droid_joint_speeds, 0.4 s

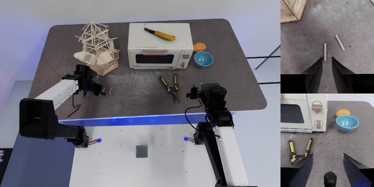R joints 0 17 19 -27 -1 0, 230 -304 148, 88 0 -48, 0 -100 0, 55. L joints -7 78 41 -29 13 25, 283 234 58, 36 -26 -90, -56 -83 1, 17. Camera -176 5 847, 47 -1 -88, -3 -100 -1

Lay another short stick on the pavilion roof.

[0.00, 0.00, 0.00, 0.00, 0.00, 0.00, 0.36, -0.02, 0.36, -0.12, 0.46, 0.01, 0.04, 0.79]
